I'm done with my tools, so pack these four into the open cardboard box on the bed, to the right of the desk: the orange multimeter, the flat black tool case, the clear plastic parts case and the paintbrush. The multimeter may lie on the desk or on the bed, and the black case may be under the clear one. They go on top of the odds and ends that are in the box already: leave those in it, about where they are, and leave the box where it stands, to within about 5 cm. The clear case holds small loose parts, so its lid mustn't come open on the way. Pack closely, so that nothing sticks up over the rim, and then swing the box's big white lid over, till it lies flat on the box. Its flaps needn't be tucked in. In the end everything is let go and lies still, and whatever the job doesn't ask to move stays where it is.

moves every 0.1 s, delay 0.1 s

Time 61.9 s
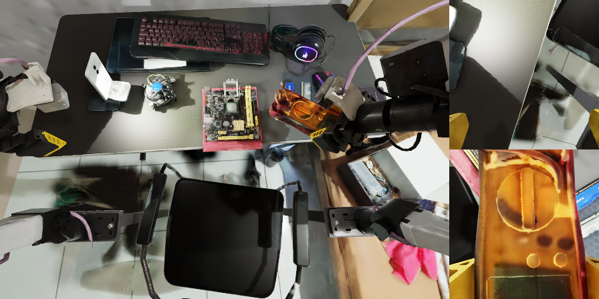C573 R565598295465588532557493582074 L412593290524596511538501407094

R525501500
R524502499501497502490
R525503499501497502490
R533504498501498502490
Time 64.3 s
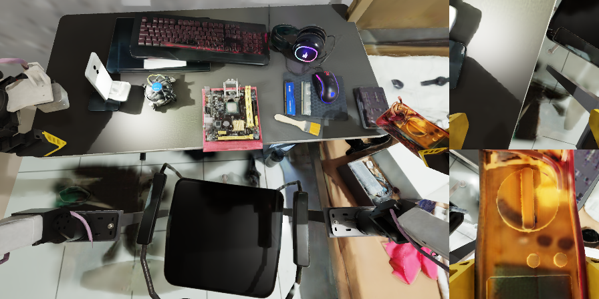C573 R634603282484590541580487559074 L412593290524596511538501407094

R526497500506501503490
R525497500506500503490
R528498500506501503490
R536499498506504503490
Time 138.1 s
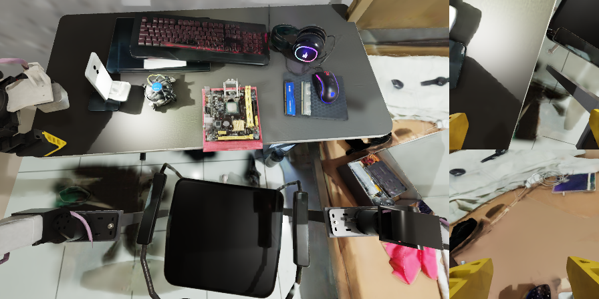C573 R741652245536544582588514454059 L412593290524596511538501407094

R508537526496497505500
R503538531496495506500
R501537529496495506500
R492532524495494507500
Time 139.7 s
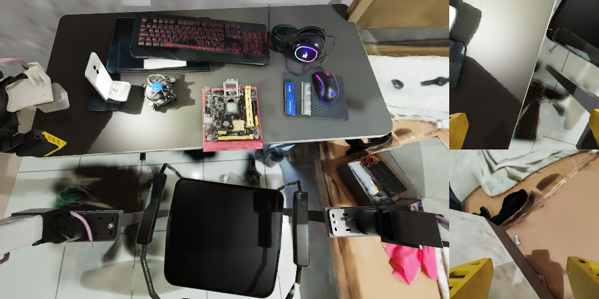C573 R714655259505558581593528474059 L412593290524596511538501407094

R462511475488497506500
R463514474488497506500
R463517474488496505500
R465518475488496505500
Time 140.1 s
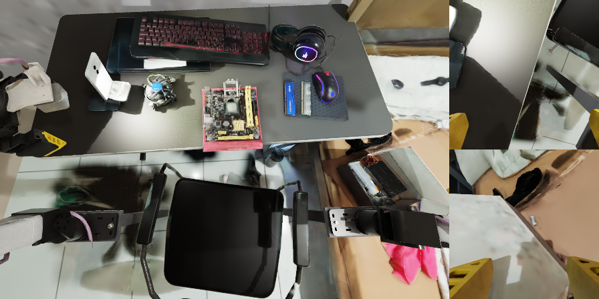C573 R703657256499563578592531475059 L412593290524596511538501407094

R465524476488496506500
R468528477487496506500
R472529478488496505500
R473534478487495506500
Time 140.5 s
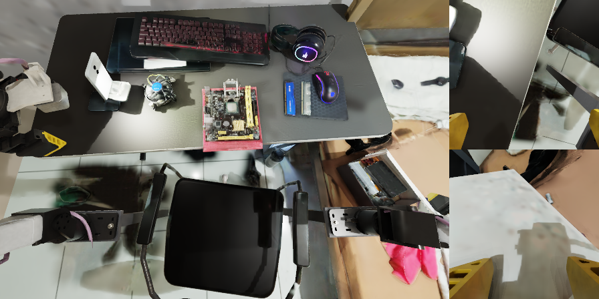C573 R691663252491568572590536477059 L412593290524596511538501407094

R474539478486494507500
R476539480487495508500
R474542482487495510500
R475541483488496510500
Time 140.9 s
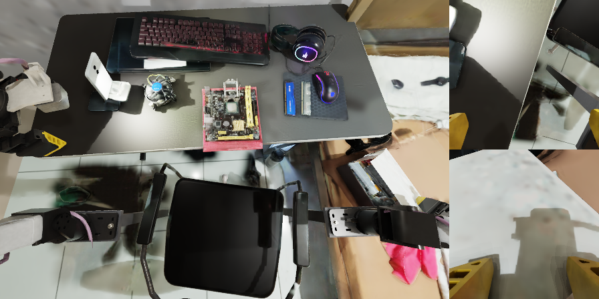C573 R687668249487573567591536478059 L412593290524596511538501407094

R479534485490496509500
R482531486491497507500
R484528487492497506500
R485528488493498506500
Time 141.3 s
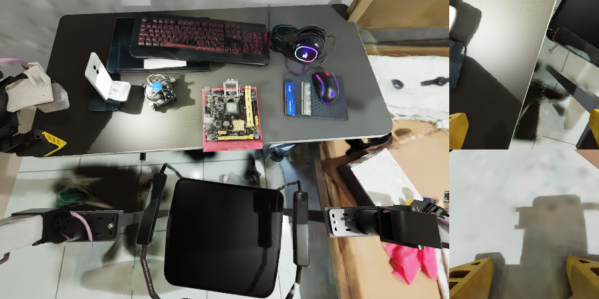C573 R683675247482576562589539478059 L412593290524596511538501407094

R486524489494498506500
R486523489494498506500
R488521489494498506500
R488522489495498505500
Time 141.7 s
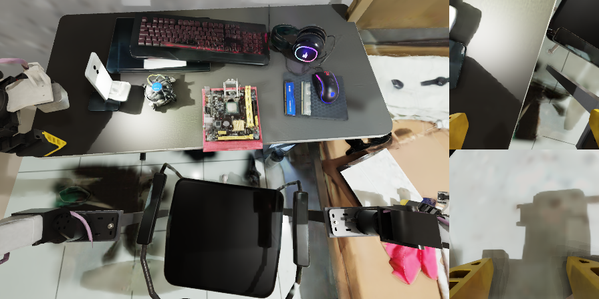C573 R681679247480578560589540478059 L412593290524596511538501407094

R488523489495498505500
R488523489495498505500
R489520489495499505500
R490517490495499505500
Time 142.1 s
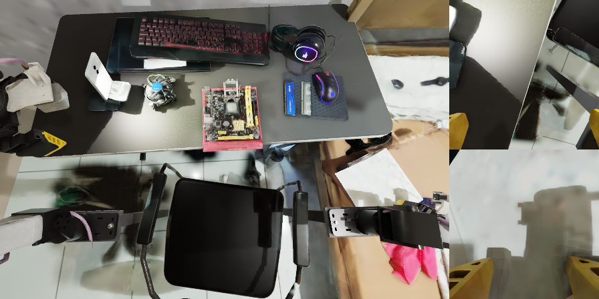C573 R680682246479578559589540478059 L412593290524596511538501407094

R491514490495499505500
R491514490495499505500
R491514490495499505500
R490514490495499505500
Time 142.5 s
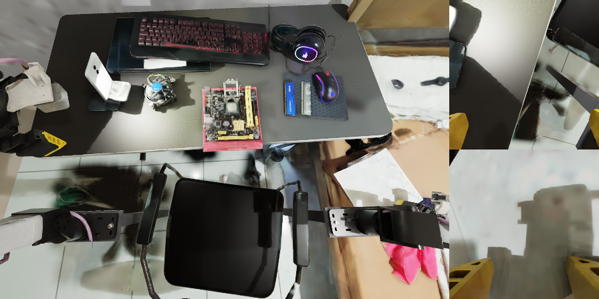C573 R680683246479578559589540478059 L412593290524596511538501407094

R490511492496499505500
R492506494497500504500
R492506495497500503500
R492505496498500503500
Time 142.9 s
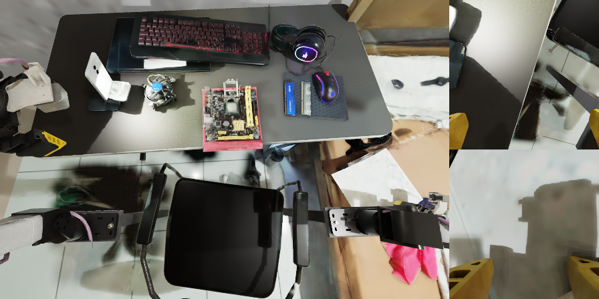C573 R680684245477579557589541478059 L412593290524596511538501407094

R492505496498500503500
R492505496498500503500
R492504496498500503500
R493504496498500503500
R493504496498500503500
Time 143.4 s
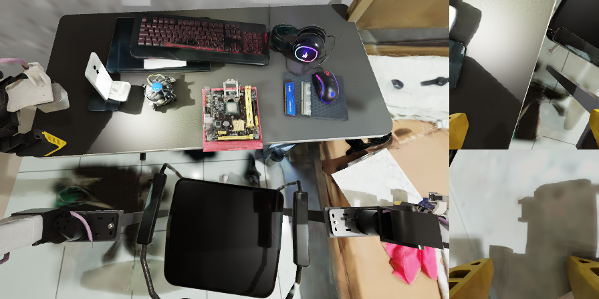C573 R680685245477579557589541479059 L412593290524596511538501407094

R493504496498500503500
R493504497498500503500
R493504497498500503500
R493504497498500503500
R493504497498500503500
R493504497498500503500
R493504497498500503500
R493504497498500503500
R493488497498500503500
R493472497497500502500
R489451500495502499500
R489431503493505495500
R498418511492509486514
R508414515491512478514
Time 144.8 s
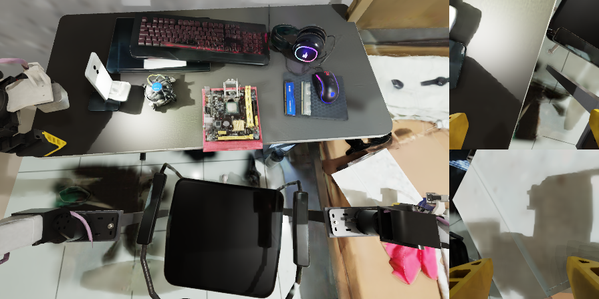C573 R669675243473582550586544474061 L412593290524596511538501407094

R508418519490513474519
R506423520490514474511
R504425519490515474517
R503425519490515474512
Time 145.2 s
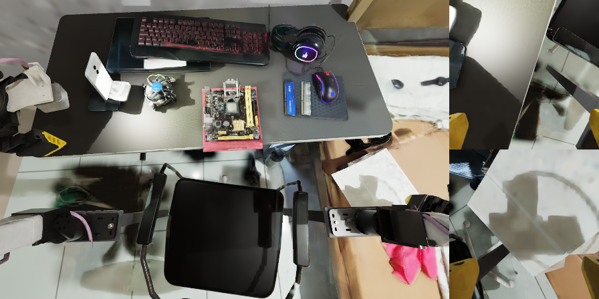C573 R664651246493593536589523460085 L412593290524596511538501407094

R506446516495511481507
R508467512501508488500
R507487509504505495500
R506491509506503496500
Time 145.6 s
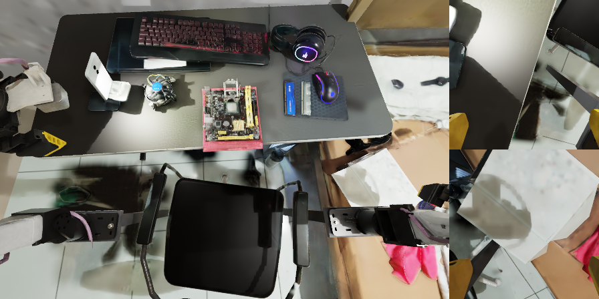C573 R663638248511596525588503452093 L412593290524596511538501407094

R508489511507501495500
R509488512507500494500
R509488512507499494500
R509489511506499494500
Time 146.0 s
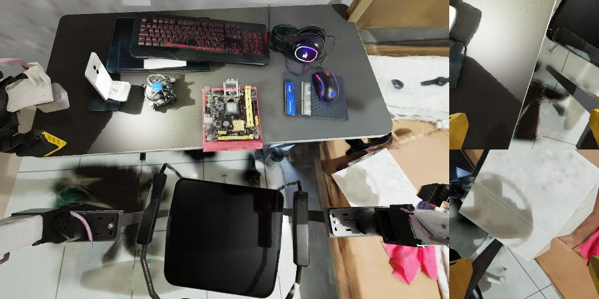C573 R663638248510596525586504449093 L412593290524596511538501407094

R507491509505499495500
R505494506503499497500
R502497504
R501499502
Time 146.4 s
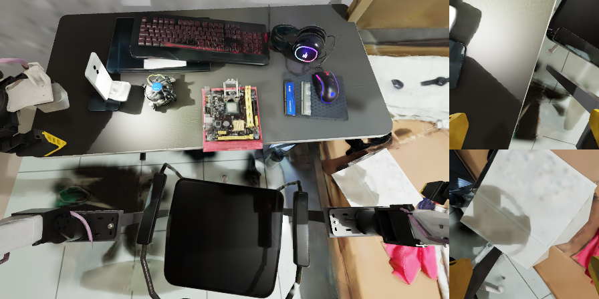C573 R664636250514595529586503449093 L412593290524596511538501407094

hold
hold
hold
hold
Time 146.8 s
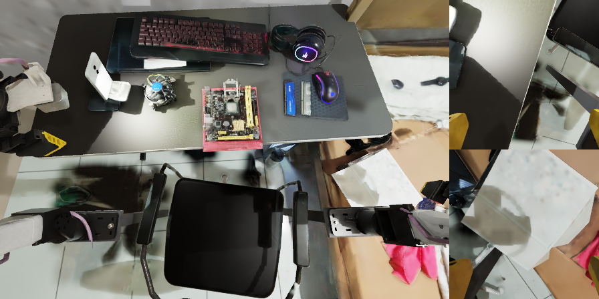C573 R664636251514594530586503450093 L412593290524596511538501407094

hold
hold
hold
hold
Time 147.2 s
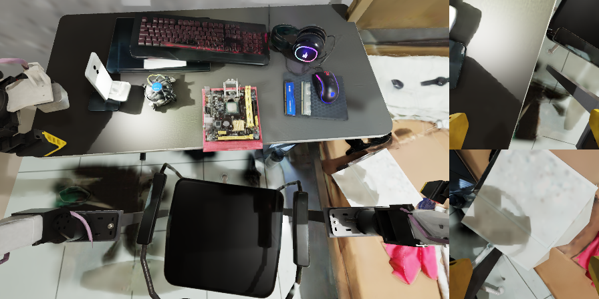C573 R664636251514594530586503450093 L412593290524596511538501407094

hold
hold
hold
hold
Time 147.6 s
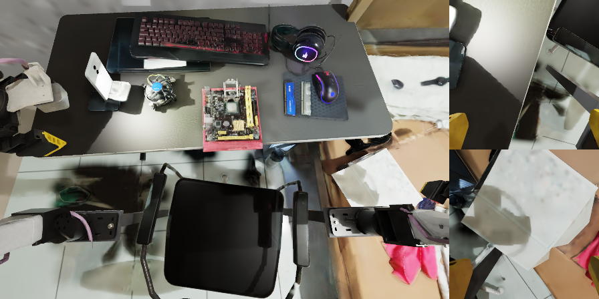C573 R664636251514594530586503450093 L412593290524596511538501407094

hold
hold
hold
hold
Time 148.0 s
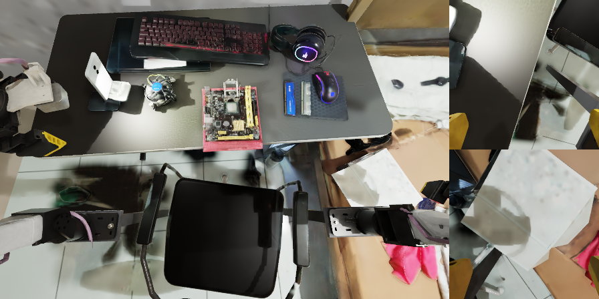C573 R664636251514594530586503450093 L412593290524596511538501407094

done
